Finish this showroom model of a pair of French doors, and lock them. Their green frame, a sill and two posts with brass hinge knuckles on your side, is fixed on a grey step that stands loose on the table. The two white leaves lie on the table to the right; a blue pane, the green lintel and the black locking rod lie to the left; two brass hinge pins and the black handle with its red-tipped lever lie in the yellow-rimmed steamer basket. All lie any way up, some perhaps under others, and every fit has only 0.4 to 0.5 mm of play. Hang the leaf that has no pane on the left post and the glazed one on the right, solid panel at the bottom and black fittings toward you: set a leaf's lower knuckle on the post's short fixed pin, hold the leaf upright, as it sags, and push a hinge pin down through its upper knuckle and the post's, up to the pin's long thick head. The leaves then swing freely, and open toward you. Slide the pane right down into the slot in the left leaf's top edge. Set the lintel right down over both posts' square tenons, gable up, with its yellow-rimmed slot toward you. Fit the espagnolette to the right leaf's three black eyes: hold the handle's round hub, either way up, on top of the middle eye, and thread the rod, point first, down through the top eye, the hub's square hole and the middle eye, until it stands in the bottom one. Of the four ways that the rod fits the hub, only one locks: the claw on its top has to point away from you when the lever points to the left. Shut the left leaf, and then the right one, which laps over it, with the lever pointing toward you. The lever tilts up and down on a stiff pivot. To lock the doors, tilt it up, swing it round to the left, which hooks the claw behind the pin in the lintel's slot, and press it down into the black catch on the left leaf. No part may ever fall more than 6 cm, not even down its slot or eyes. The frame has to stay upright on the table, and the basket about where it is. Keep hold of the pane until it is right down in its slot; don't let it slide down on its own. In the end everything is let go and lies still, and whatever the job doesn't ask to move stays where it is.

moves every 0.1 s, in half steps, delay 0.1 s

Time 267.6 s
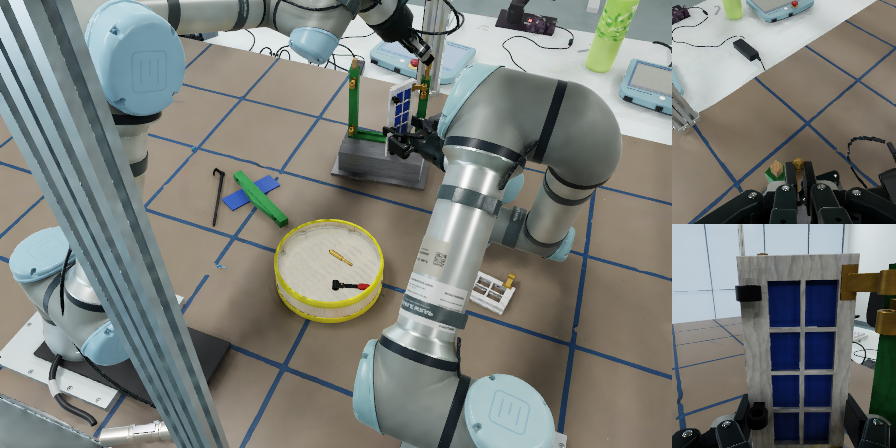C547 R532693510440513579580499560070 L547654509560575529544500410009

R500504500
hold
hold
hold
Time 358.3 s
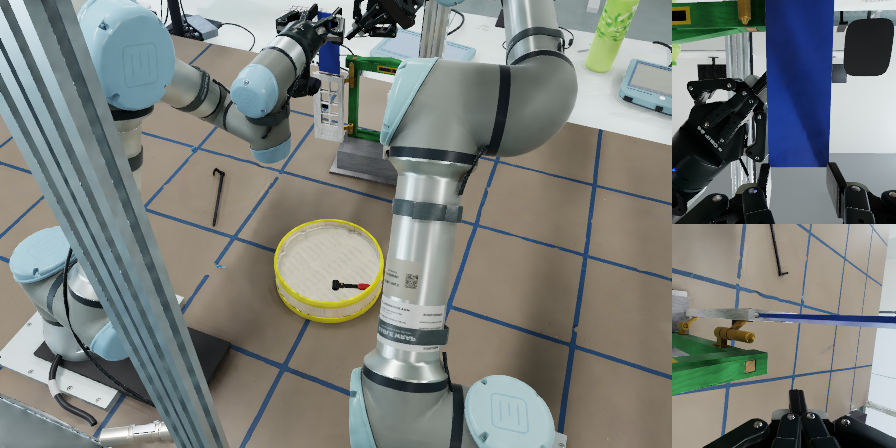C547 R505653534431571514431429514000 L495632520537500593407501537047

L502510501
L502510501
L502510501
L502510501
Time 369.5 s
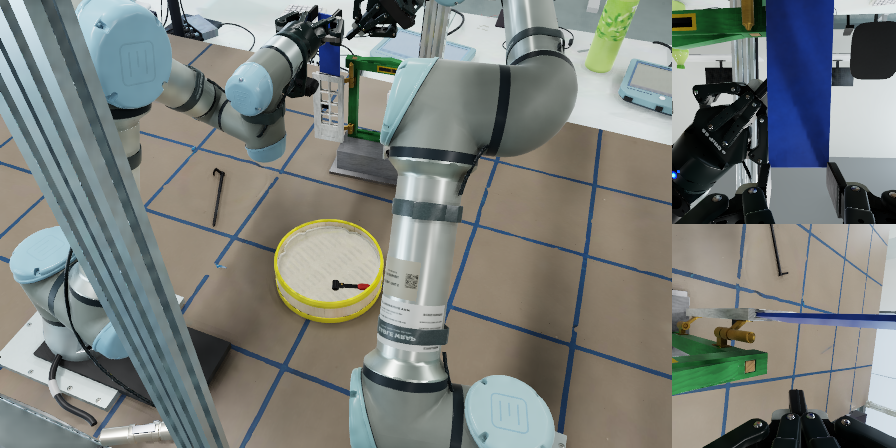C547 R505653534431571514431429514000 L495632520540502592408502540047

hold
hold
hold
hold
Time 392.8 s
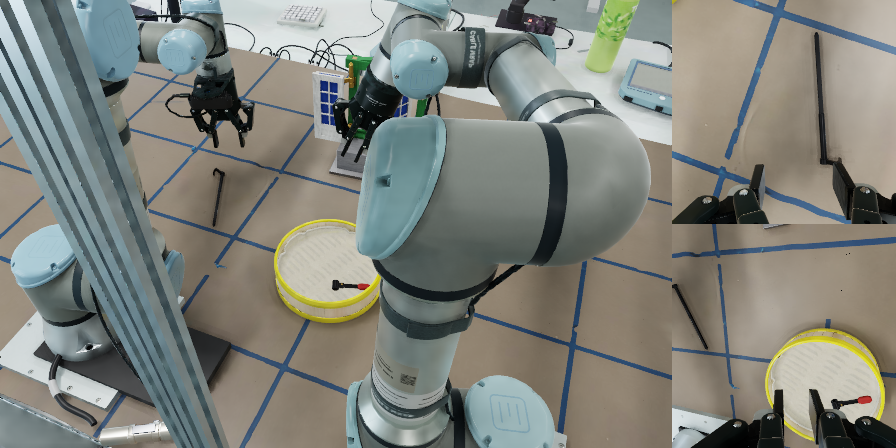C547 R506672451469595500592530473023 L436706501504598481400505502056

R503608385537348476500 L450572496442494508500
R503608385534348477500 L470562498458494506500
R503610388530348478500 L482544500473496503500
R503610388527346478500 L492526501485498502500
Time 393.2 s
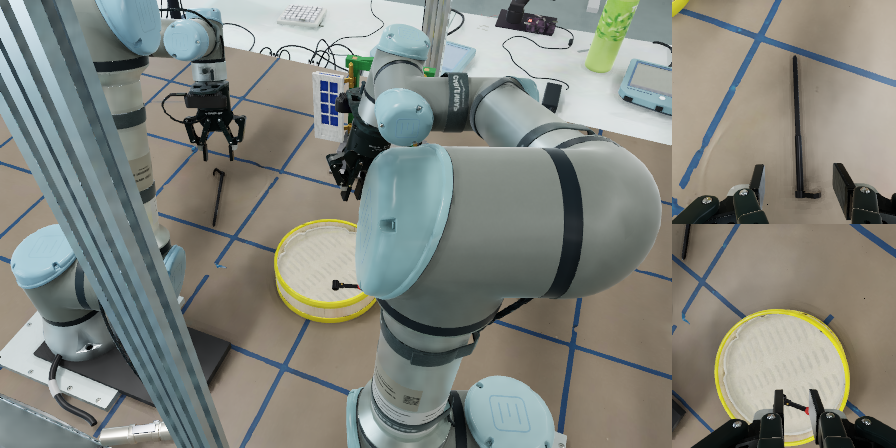C547 R506685437479598499591520537023 L430716500502590456400501498056

R503612394523348480500 L495514503492498501500
R503614399518350479500 L497506503
R503608415514362481500 L499502504
R504602429512376481500 L499498504
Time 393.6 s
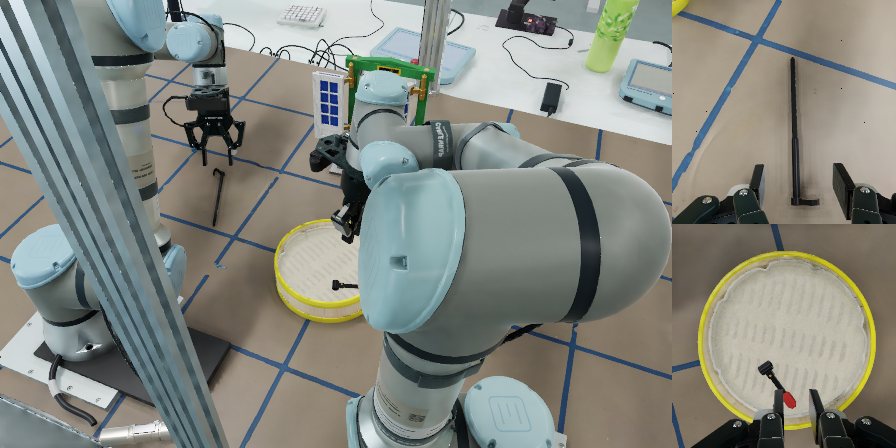C547 R506698425488599499551507585023 L429719500501587451400500497056

R503588452508402485500 L500498503
R502576467505426488500
R500552482502452494500
R501534490501472496500
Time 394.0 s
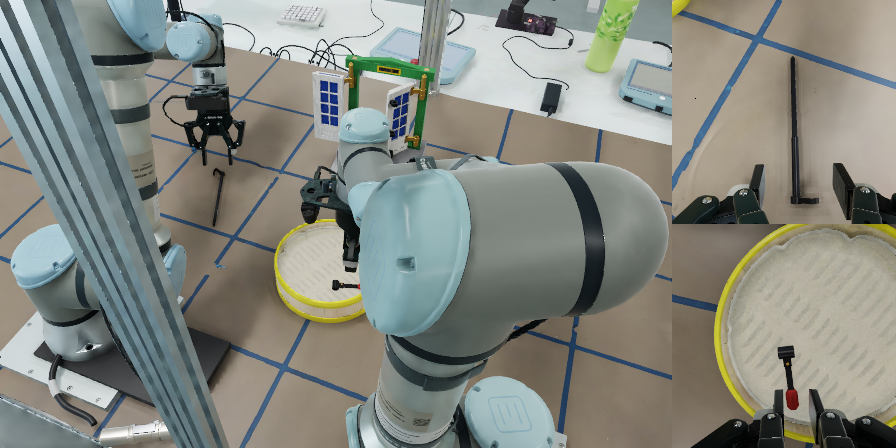C547 R506709418495600499510501599023 L429719500502587451400500497056

R500518494501486498500
R500510497501494498500
R501506498
hold
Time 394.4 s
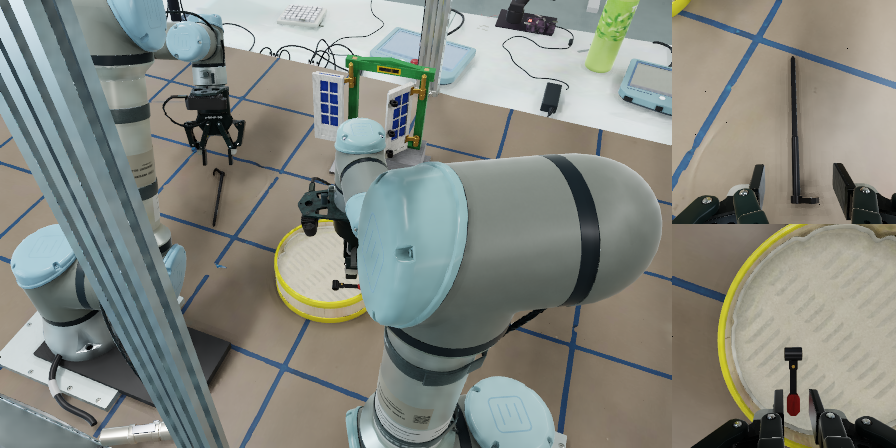C547 R506712417497600500502500600023 L429719501502587451400500497056

hold
hold
hold
hold
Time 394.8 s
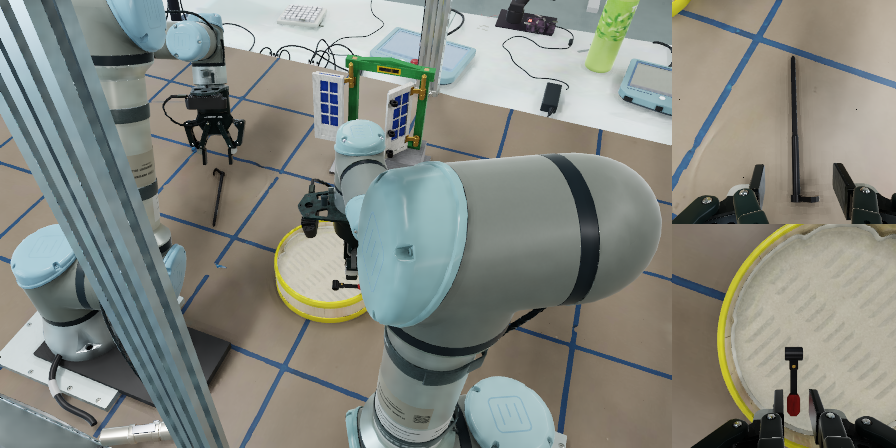C547 R506712417497600500501500600023 L429718501502587451400500497056

hold
R498514499 L500516500500500500474
R498528499 L500530500500500500474
R498540499 L500542500500500500474
R498548499502502501500 L498550499
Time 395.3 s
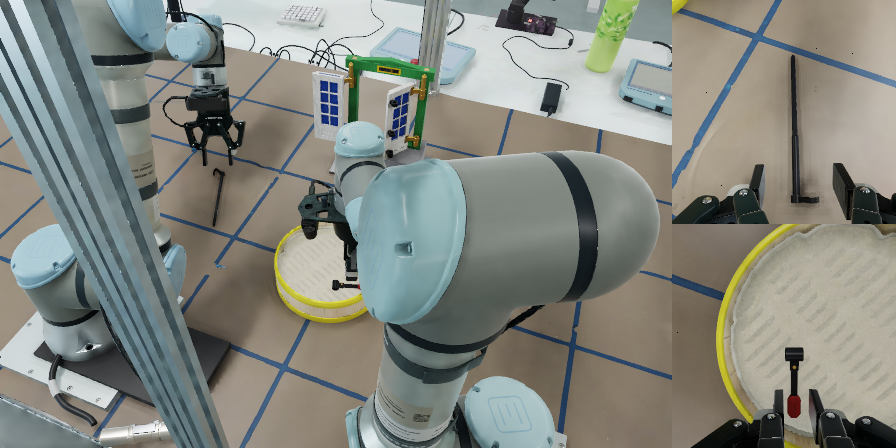C547 R506714417497600500501500600023 L429720501502587451400500497051

R498548499 L498550499500500500486
R500546500 L500548500
R499540502 L500542500
R499534502 L500536500
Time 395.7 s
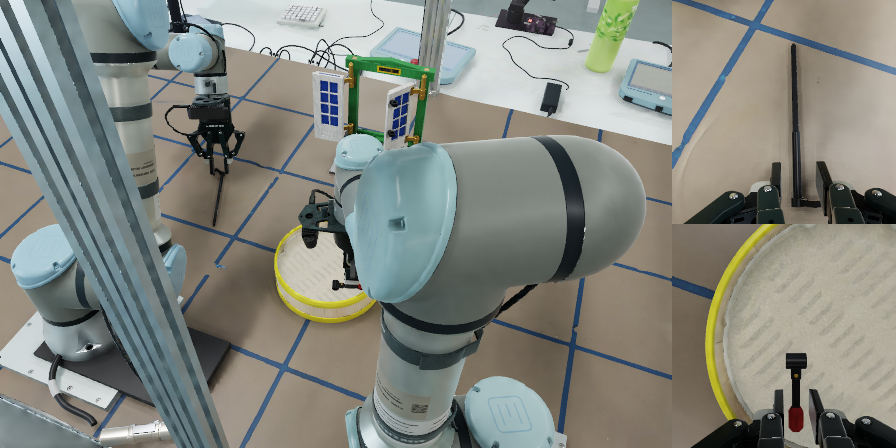C547 R506719417497600500502500600023 L429725501502587451400500497030

R499526502 L500528500
R500520500 L500522500
R500512500 L500514500
R500508500 L500510500
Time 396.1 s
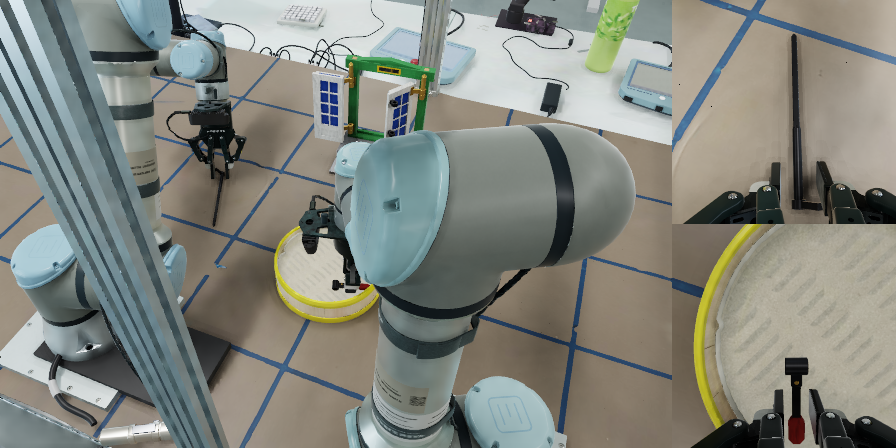C547 R506723417497600501502500600023 L429729501502587451400500497031

R500504500500500500477 L500506500500500500470
R500502500500500500477 L500504500500500500470
R500500500500500500477 L500504500500500500470
L500502500
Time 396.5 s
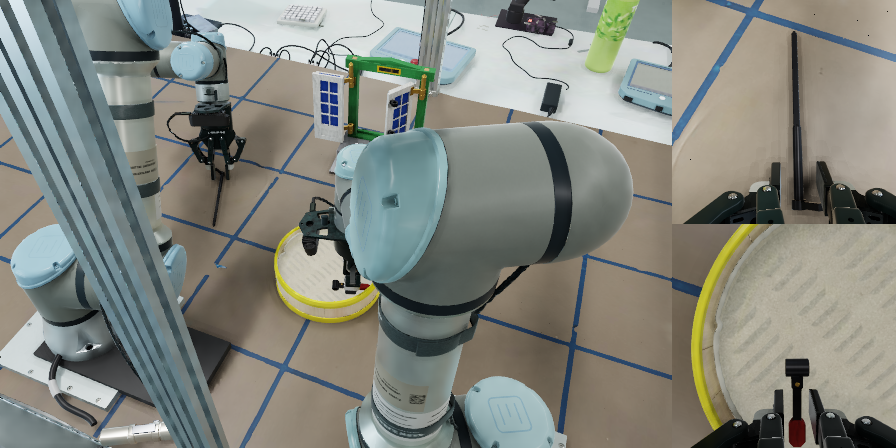C547 R506724417496600501502500600016 L429729501502587452400500497025

R500500500500500500491 L500502500499500502481
R500500500500500500494 L500500500499500502493
R500500500500500500494 L498500499499500502493
R500500500500500500494 L498500499500502500493
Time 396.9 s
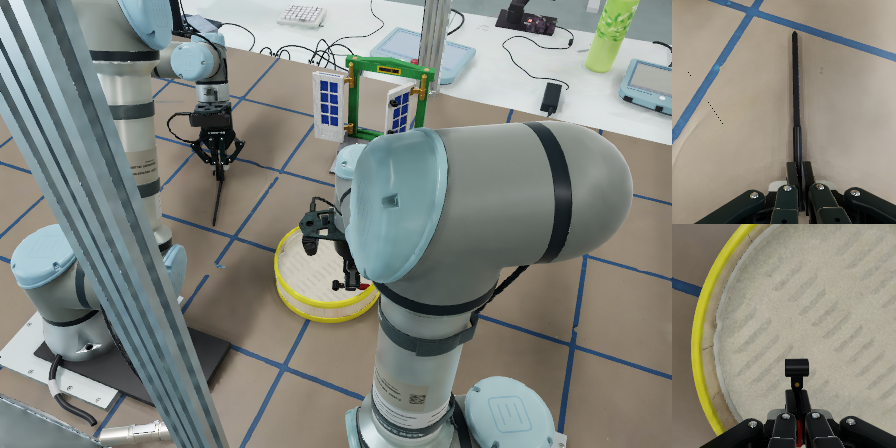C547 R506724417496600501502500600006 L429730501502587451400500497007

L498500499
hold
hold
hold
hold
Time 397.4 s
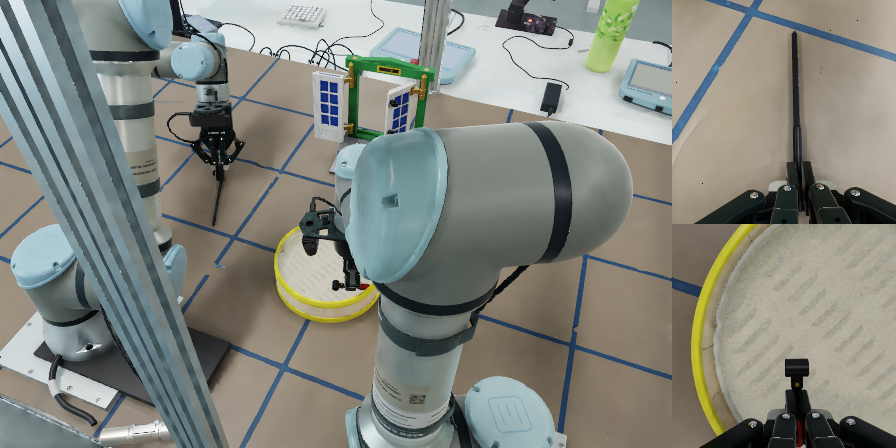C547 R506724417497600500502500600006 L429730501502587451400500497007

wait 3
R500482500
R500464500
R502428504500506500494
R503396508500510500494
R526374534500522500494
R549360559498534499494
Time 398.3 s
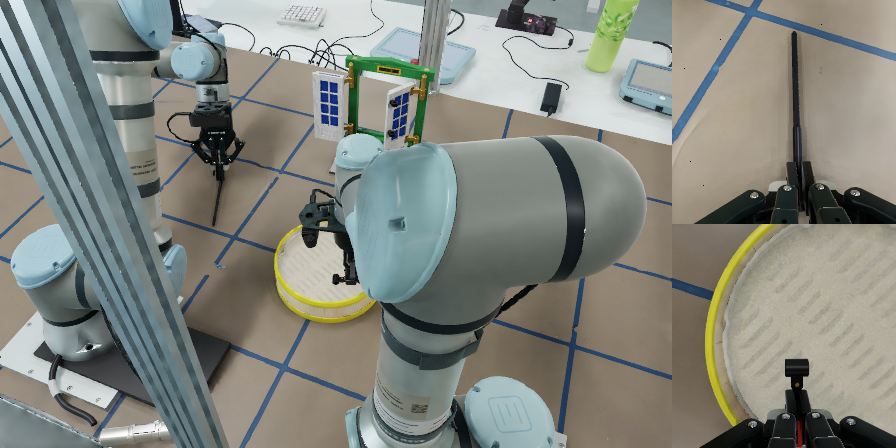C547 R506717417497600500504500600006 L429730501502587451400500497007

R575368590498542499494
R595380613500548497494
R610424632500552497494
R620464643500554497494
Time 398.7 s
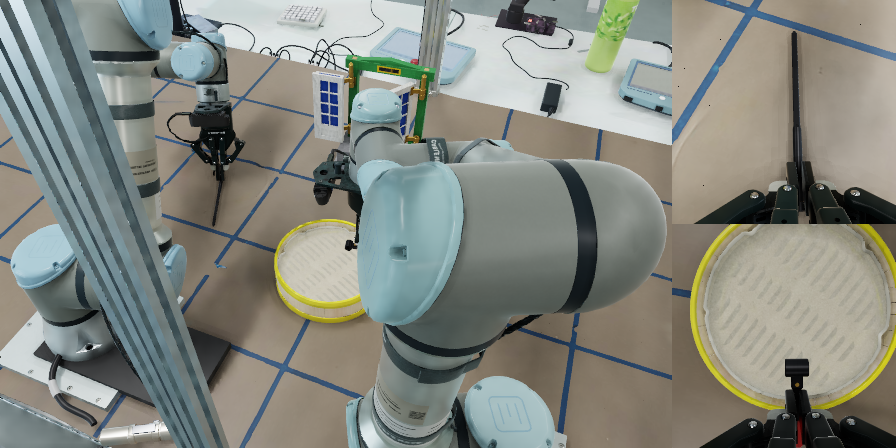C547 R514702426497600500520501598006 L429730501502587451400500497007

R618522641498554496494
R615566636497554497494
R606602625498552496494
R597624614500552497494
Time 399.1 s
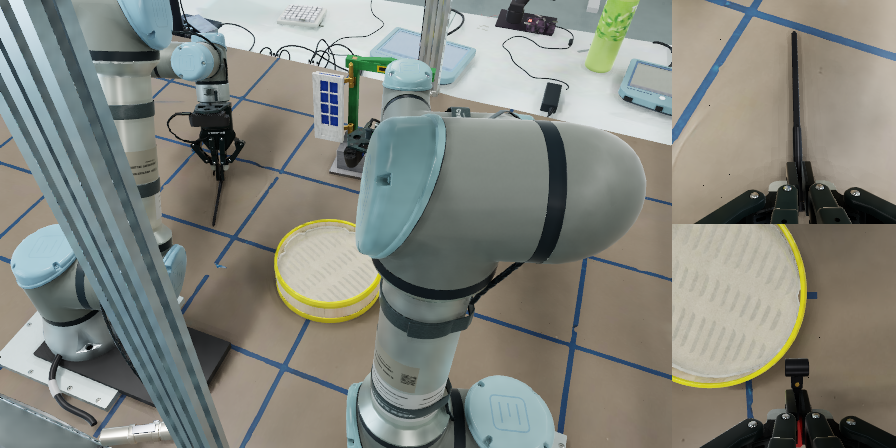C547 R528702443498600500541501591006 L429730501502587451400500497007

R578630593500548497494
R563630574500542497494
R541612550498532499494
R526594531498524499494
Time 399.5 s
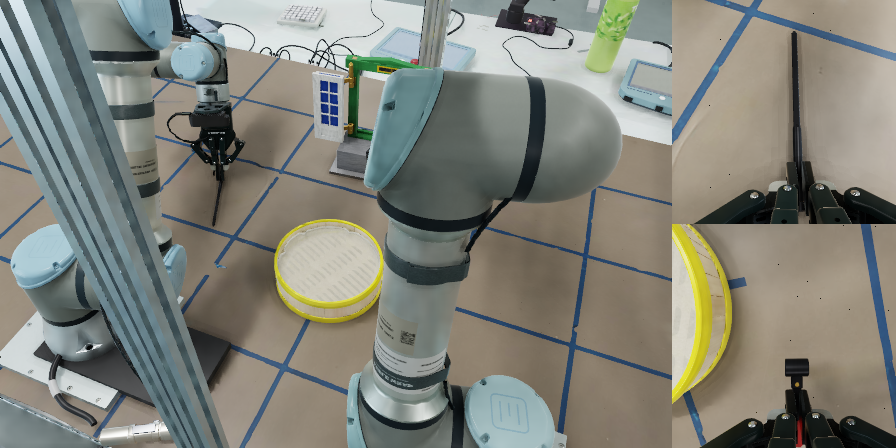C547 R537717455500600499558501581006 L429730501502587451400500497007

R514570518500516500494
R508554509500510500494
R505542504
R503534500
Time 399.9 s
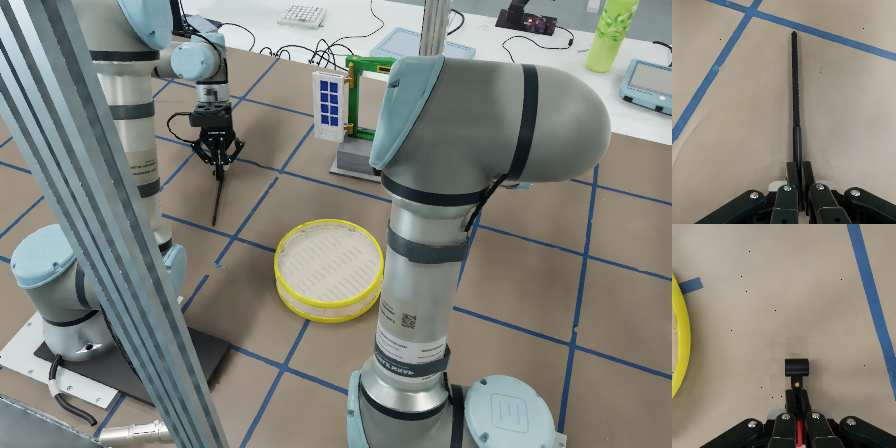C547 R540726457500600499565501576006 L429730501502587451400500497007

R500524500
R500518500
R500512500
R500508500
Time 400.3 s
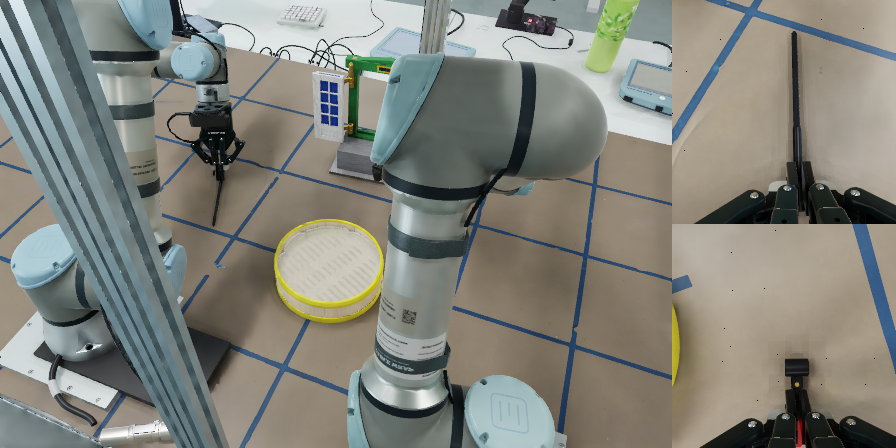C547 R540730458500600499565501576006 L429730501502587451400500497007

R500504500500500500514
R500502500500500500511
R500502500500500500511
R500500500500500500511
